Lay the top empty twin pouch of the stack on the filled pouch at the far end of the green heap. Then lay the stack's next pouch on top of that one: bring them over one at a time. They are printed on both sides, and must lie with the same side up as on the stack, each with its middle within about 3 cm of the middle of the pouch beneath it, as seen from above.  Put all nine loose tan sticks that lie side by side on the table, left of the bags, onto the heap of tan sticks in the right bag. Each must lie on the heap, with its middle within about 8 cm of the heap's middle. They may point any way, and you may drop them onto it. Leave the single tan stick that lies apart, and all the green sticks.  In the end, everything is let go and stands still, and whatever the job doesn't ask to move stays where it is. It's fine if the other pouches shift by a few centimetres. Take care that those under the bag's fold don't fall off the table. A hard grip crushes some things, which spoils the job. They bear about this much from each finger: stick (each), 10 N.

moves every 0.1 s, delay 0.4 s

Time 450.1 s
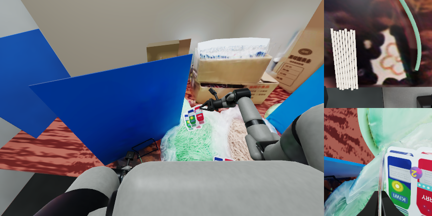C546 R562632379428562531569561538003e586586283 L455677294503596529600500491089e451598207

R514512511501504493500
R512509513502504493500
R511511511502504493500
R509513510502504493500
R507513510501504493500
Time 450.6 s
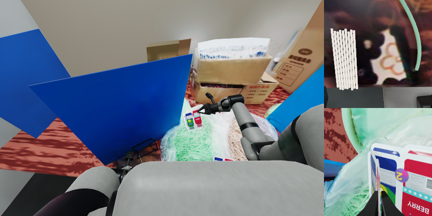C546 R563642381432566533573556540003e583587283 L455677294503596529600500491089e451598207

R504511510501504493500
R503509510502504494500
R502504507501503496500
R502501503
R504498502
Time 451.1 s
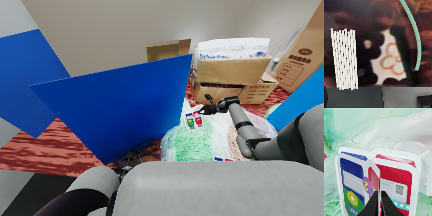C546 R566649385442572538581546537003e580587286 L455677294503596529600500491089e451598207

R504498502
R504499501
R504499501
R503499501
hold
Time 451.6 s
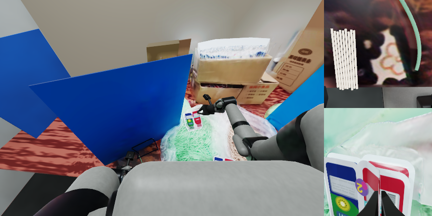C546 R566651387445574540583542536003e578587287 L455677294503596529600500491089e451598207

hold
hold
R503499500500500500514 L495502502498500500492
R506499500500500500514 L490505504496499500492
R509497500500500500520 L481509509493499501478
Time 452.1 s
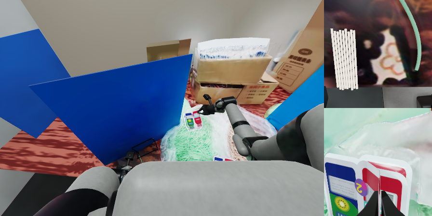C546 R566651387446574540584542535003e578587288 L455677294503596529600500491089e451598207

R511495500500500501513 L477511511491498501483
R511487497501499501508 L478511513491498501478
R510480493 L483511511492498500488
R507474488 L491513507496499499493
R507474483 L498515504e493499512
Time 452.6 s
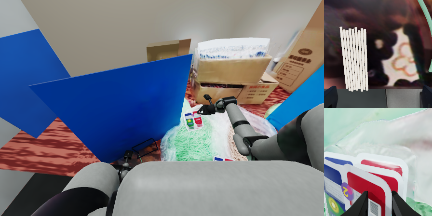C546 R568651387447575540584542535022e579586287 L450681295501597522600501492067e449600212

R509484471 L502515501e495499508
R511491463 L499514499
R512499451 L497506503
R511504443 L498501502
R512506441 L498499502
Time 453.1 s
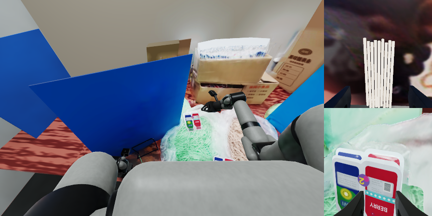C546 R572639384447574541584540536027e584588281 L444688298501599514600500494049e446602222

R513506441497500502500 L498499502
R518506444498502499500 L498499502
R521507447499504496500 L499499501
R524511450500507492500
R528513452500510490500
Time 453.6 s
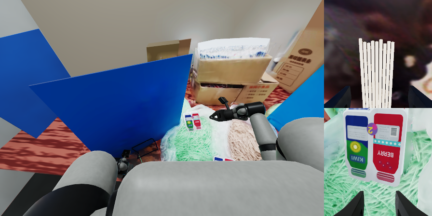C546 R580637361447574542584540536027e591595259 L444691298501599513600499494049e445602223

R533513456501512488500
R535513458501512488500
R535512460502511489500e482500459
R536511460502512488500e481498462
R530510464501510490500
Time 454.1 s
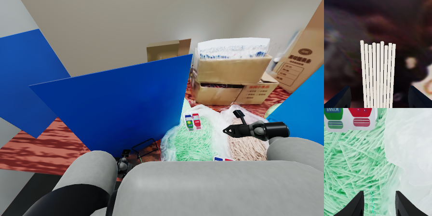C546 R595640337464580549593527524027e589599235 L444690299501599514600500494049e445602223

R523509469501508492500
R518505478502506494500
R513502485501505496500
R505500492
R502498498
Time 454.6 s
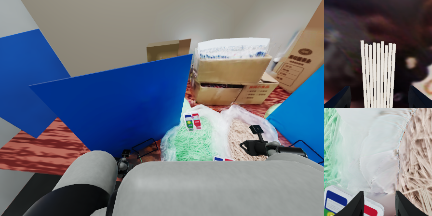C546 R613646319492583555600506505027e580600218 L444690299501599514600500494049e445602223

R500498500
hold
hold
hold
hold
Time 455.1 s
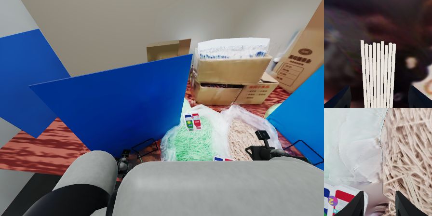C546 R618647314499582557600501499027e575601214 L444690299501599514600500494049e445602223

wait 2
L500502500500500500495
L499505500500500500495
L499505500
L498504502
L499504503
L499503502
L500502502
L500501503
L501501503
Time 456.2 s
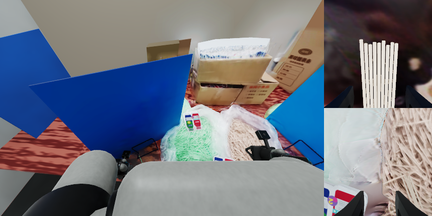C546 R618647314500582557600501499027e575601214 L444693298501599513600500494044e445602224

L501501503
L501501503
L501502503
L502502503
L500500500
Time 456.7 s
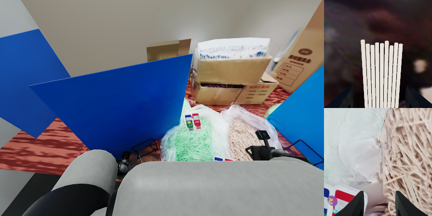C546 R618647314500582557600501499027e575601214 L443695298500599513600500494044e445602225

hold
L500499501
L501498501
L501497501
L501497500
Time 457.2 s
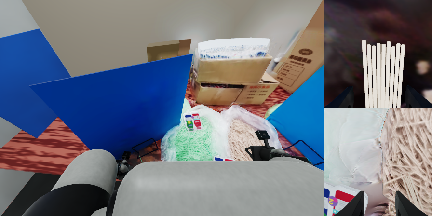C546 R618647314500582557600501499027e575601214 L443696298500599513600501494044e445602225

hold
hold
hold
hold
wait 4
L500500500
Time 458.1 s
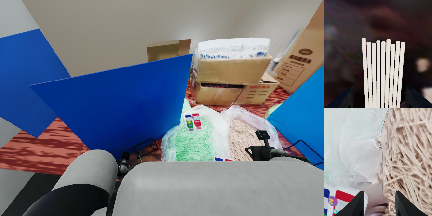C546 R618647314500582557600501499027e575601214 L443696297500599513600500494044e445602224

hold
hold
hold
hold
hold
L500501500
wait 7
L501500500
L501500500
hold
hold
hold
hold
L500500500499500501493
L500500500499500501493
hold
hold
hold
L498500500
hold
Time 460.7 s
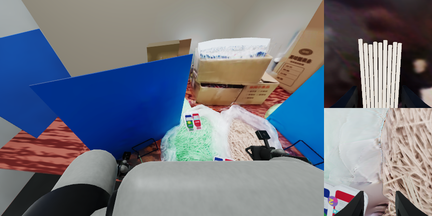C546 R618647314500582557600501499027e575601214 L444696297501599513600500493037e445602225

hold
L498500499500500500492
L498500499500500500492
L498500499500500501495
L498500500
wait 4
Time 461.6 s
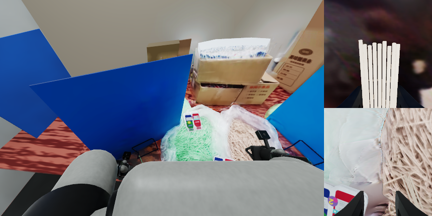C546 R618647314500582557600501499027e575601214 L444696298501599514600500493029e445602225

L499500499499500501493
L499500499499500501493
L498499499500500501495
L498499499
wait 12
L499495500
L499491500
L501485499502500500500
L504480499504500499500
L506473495506500499500
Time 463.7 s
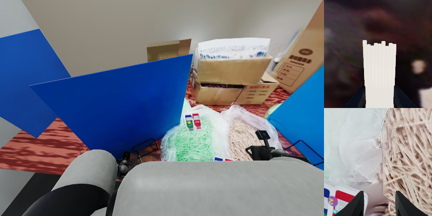C546 R618647314500582557600501499027e575601214 L444696298501599513600500493023e445602224

L508467494507500498500
L515467497508502498500
L521469501508503498500
L533471512510503497500
L540472521511504497500
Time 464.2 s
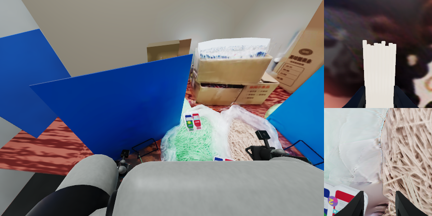C546 R618647314500582557600501499027e575601214 L444686299500598522600502494023e446601218

L548472527512505496500
L546471530513504497500
L546470532514503497500
L546469534515503497500
L545469533514503497500
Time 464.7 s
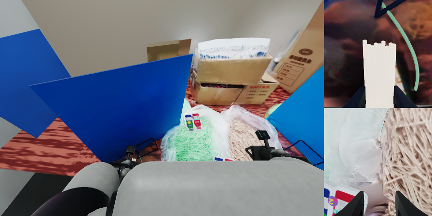C546 R618647314500582557600501499027e575601214 L458673303505593536599500488023e448599211

L544468533514503497500
L544467534514503497500
L543468533514503497500e521510514
L539472530512503497500e525509512
L538476526510503496500
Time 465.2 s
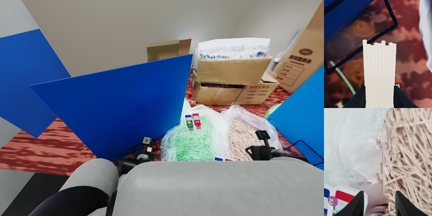C546 R618647314500582557600501499027e575601214 L481661315511584554598499481023e452602215

L528480521508502497500
L519484516506501497500
L508490509504499498500e514502500
L504494505e513501497
L504496502
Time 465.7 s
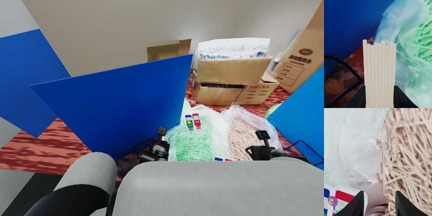C546 R618647314500582557600501499027e575601214 L501649328518571568597501474023e459605221

L503496501
L502495502
L502495501
L502497501
L501498501
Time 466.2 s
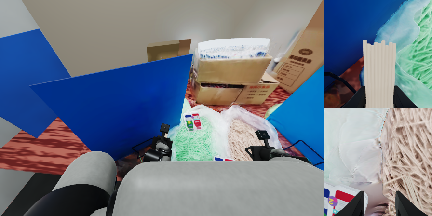C546 R618647314500582557600501499027e575601214 L503647331518568571597502474023e462606222

L501497501
L501498500
hold
B501500495
B502500489
B502500484
B502499482
B502499481
B502499481
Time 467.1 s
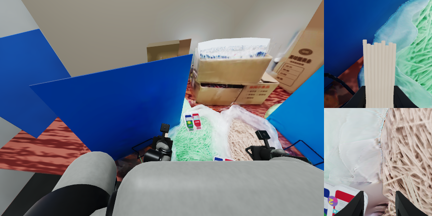C546 R618647314500582557600501499027e575601214 L504646332518567572597501475023e463606222

B502498481
B502498481
B503498481
B503498481
B503498481
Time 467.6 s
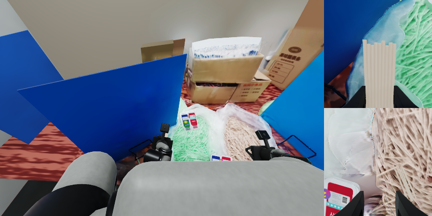C546 R618647314500582557600501499027e575601214 L504646332518567572597501475023e463606222

B502498481
B502498481
B502498481
B502498481
B502498481
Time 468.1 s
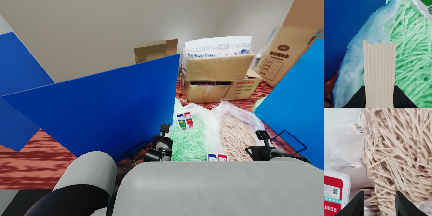C546 R618647314500582557600501499027e575601214 L504646332518567572597501475023e463606222

B502498481
B503498481
B503498481
B503499481
B502499481
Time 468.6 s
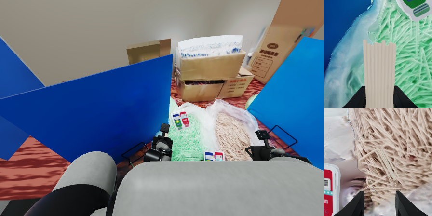C546 R618647314500582557600501499027e575601214 L504646332518567572597501475023e463606222

B502498481
B502498481
B502498481
B503498481
B503498481
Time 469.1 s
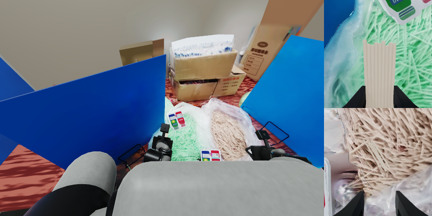C546 R618647314500582557600501499027e575601214 L504646332518567572597501475023e463606222

B503498481
B502498481
B502498481
B502499481
B502499481
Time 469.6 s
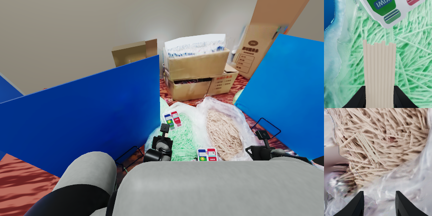C546 R618647314500582557600501499027e575601214 L504646332518567572597501475023e463606222

B503499481
B503498481
B503498481
B502498481
B502498481
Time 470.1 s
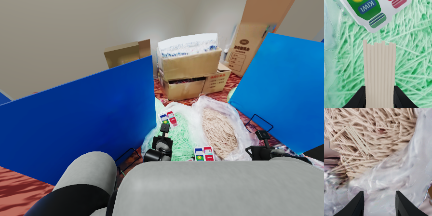C546 R618647314500582557600501499027e575601214 L504646332518567572597501475023e463606222

B502498481
B503498481
B503499481
B503499481
B502499481
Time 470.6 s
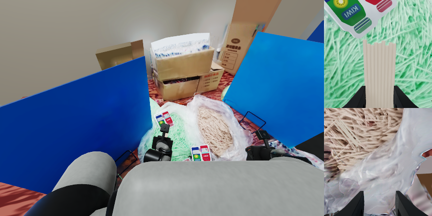C546 R618647314500582557600501499027e575601214 L504646332518567572597501475023e463606222

B502498481
B502498481
B503498481
B503498481
B503499481
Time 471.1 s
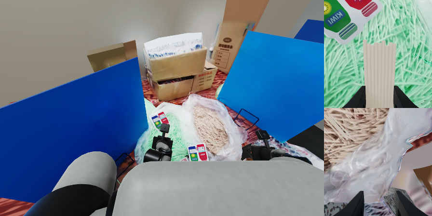C546 R618647314500582557600501499027e575601214 L504646332518567572597501475023e463606222

B502499481
B502499481
B502498481
B503498481
B503498481
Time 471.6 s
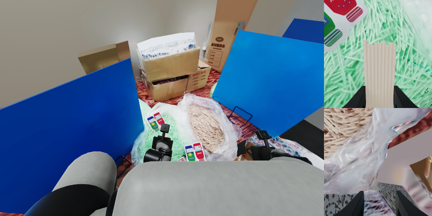C546 R618647314500582557600501499027e575601214 L504646332518567572597501475023e463606222

B503498481
B502499481
B502499481
B502499481
B503499481
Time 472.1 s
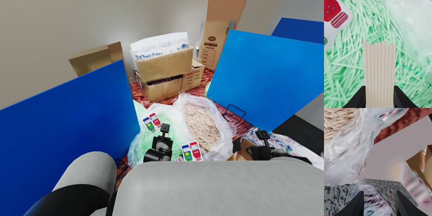C546 R618647314500582557600501499027e575601214 L504646332518567572597501475023e463606222

B503498481
B503498481
B503498481
B502499481
B502499481
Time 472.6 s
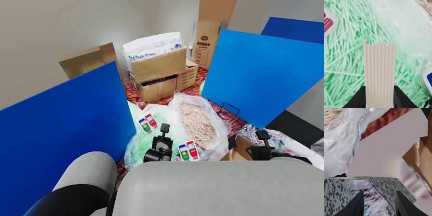C546 R618647314500582557600501499027e575601214 L504646332518567572597501475023e463606222

B502499487
B502499493
hold
hold
hold
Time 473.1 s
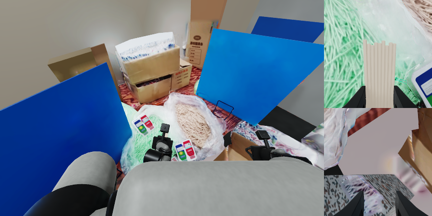C546 R618647314500582557600501499027e575601214 L504646332518567572597501475023e463606222

hold
L505499505500501500500
L510499511500502500500
L519498522501504500500
L524498529501504500500e519507529
Re499499499 L516497521e513504521
L521496525501503500500
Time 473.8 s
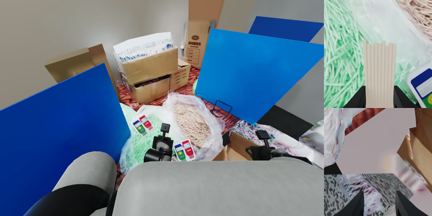C546 R618647314500582557600501499027e575601214 L505646333519567572597500474023e464607223

L530499533501506501500
L538495542502506500500
L536490546503505499500
L538492544502506499500
L538491544503506499500e526491543
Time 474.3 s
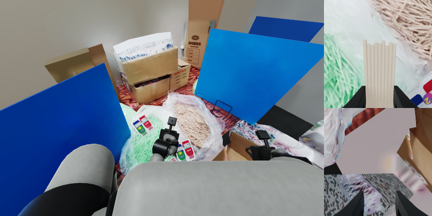C546 R618647314500582557600501499027e575601214 L516646344524566571595500468023e470609236

L538491545503506499500e527488542
L539491544503506499500
L536491545503506499500
L536490546503506499500
L532490541503505500500
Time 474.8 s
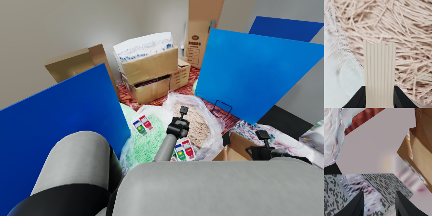C546 R618647314500582557600501499027e575601214 L535645363532565569591499458023e480607258

L531489537503505499500
L523491527502504499500
L516493519502503500500
L508495511
L502498504
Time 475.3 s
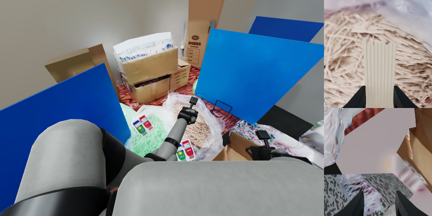C546 R618647314500582557600501499027e575601214 L553643383540562568586500450023e492597278

L499499502
L498500501
hold
hold
L498500501
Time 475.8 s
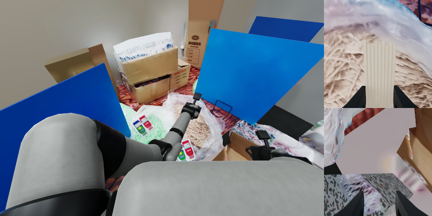C546 R618647314500582557600501499027e575601214 L559641389542560567585500447023e496590286

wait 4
R500506500e499506499 L499508500e500506500
R500513499e499513499 L499515500e500513500
R499519500e499519499 L500521499e501519500
R499522500e500522499 L501524498e501522500
R500522500e500522499 L501524499e500522500
R500522500e500522499 L501524498e501522500
R499522500e500522499 L501523499e501522500
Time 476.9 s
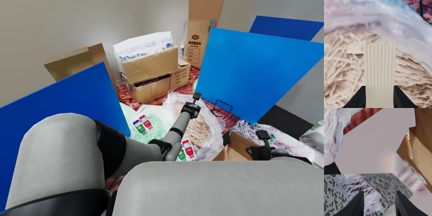C546 R618647314500582557600501499027e575601214 L558641390542560568585501447023e496590287

R499522500e500522499 L501521499e501522500
R499523500e500522499 L501522499e501522500
R499522500e500522499 L501522499e501522500
R500522500e500522499 L501522499e501522500
R500522500e500522499 L501522499e501522500
